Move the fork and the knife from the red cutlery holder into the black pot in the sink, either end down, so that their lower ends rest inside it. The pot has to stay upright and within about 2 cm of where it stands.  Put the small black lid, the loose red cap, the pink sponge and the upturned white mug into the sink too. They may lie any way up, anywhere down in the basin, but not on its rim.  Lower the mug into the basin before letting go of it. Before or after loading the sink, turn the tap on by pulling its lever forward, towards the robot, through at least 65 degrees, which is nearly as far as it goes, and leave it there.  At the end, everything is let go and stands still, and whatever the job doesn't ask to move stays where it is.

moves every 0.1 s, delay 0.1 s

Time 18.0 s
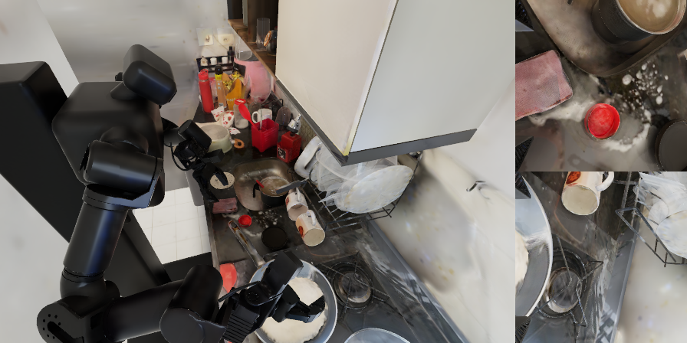C542 R535659320564558550562498422103e411636295 L463691422548586486473500404097e381650484

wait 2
L504512499
L509525498
L508529499501499501500
L507527498
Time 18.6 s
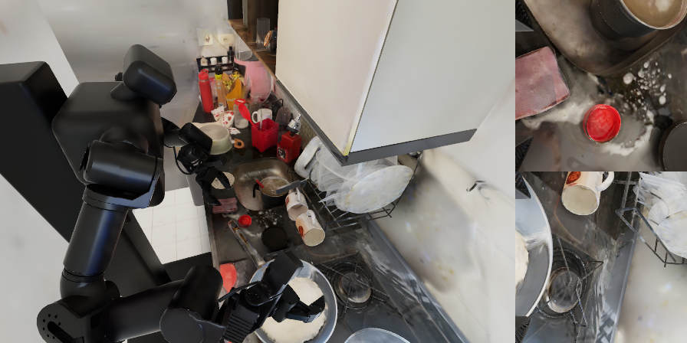C542 R535659320564558550562498422103e411636295 L466697422548586486472500404097e382650485

L506522497e508499505
L505518498e508499505
L503510501501501500460
L501503501501500501460
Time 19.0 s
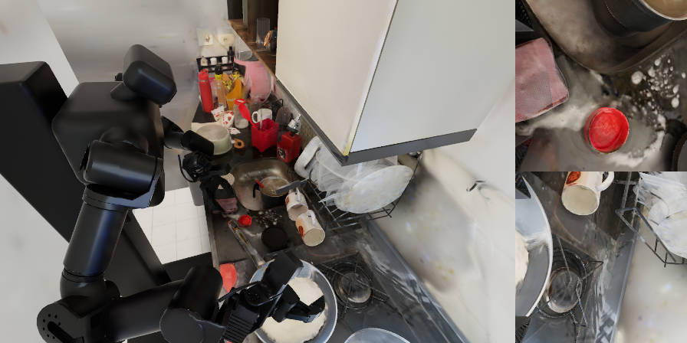C542 R535659320564558550562498422103e411636295 L468705421548587486473500404094e383650486

L501500501501500500460
L501501501500500500476
L500486503500500500478
L500470504500500500478
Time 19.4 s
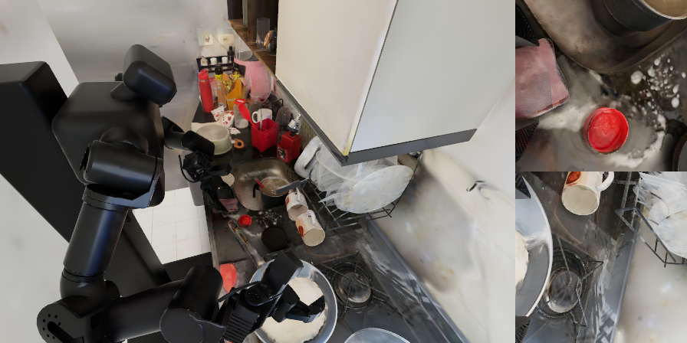C542 R535659320564558550562498422103e411636295 L468705421547587487472500404071e384651485

L504465504500500499482
L506468506500500499491
L506481504e510498506
L506493502e506497508
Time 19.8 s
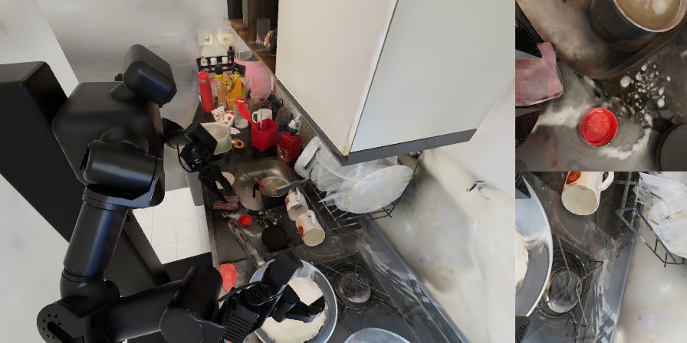C542 R535659320564558550562498422103e411636295 L468693423546588486472500404051e387652484

L500500500
L500500500
hold
hold
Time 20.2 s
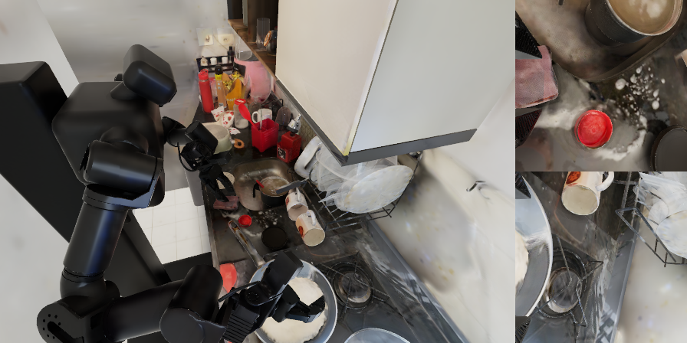C542 R535659320564558550562498422103e411636295 L469693423547587487472500404050e388651486

hold
hold
L492503505500496500540
L484507509500493500540
L486515505499496501537
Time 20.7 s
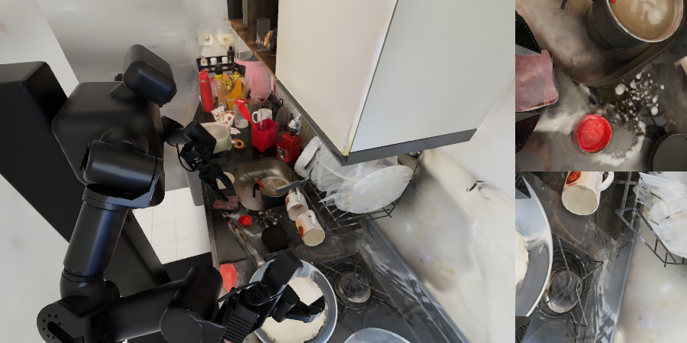C542 R535659320564558550562498422103e411636295 L468693425548587489476501403068e386650486

L494519501499499501519
L500520500500499501508
L502520498
L503519498
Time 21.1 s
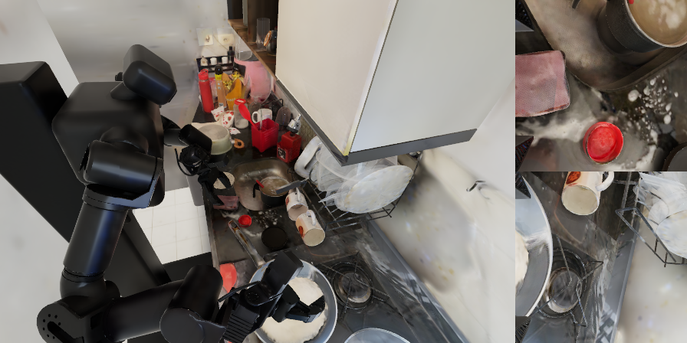C542 R535659320564558550562498422103e411636295 L467700426549587489479500402097e380649487

L505518498
L503511499501500501460
L500503500501500501460
L500500499500500500460
